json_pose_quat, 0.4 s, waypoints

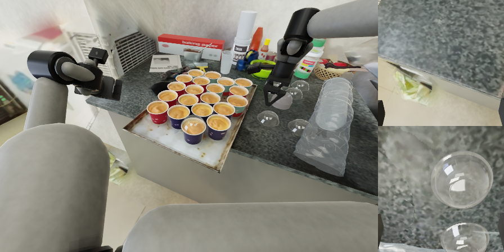R 537 -263 129, 0 -2 -100, 84 -54 1, 88. L 546 342 151, 73 12 -67, -2 -98 -20, 89. Base. Camera 63 58 446, 71 -2 -70, -2 -100 1
{"right": {"position": [0.537, -0.263, 0.129], "rotation": [0.010, 0.877, 0.481, -0.004], "gripper": 0.088}, "left": {"position": [0.546, 0.342, 0.151], "rotation": [0.087, -0.912, 0.051, -0.397], "gripper": 0.089}, "base": [0.000, 0.000, 0.000]}

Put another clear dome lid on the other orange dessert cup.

{"right": {"position": [0.545, -0.294, 0.107], "rotation": [0.006, 0.878, 0.478, -0.006], "gripper": 0.090}, "left": {"rotation": [0.086, -0.912, 0.051, -0.397]}}
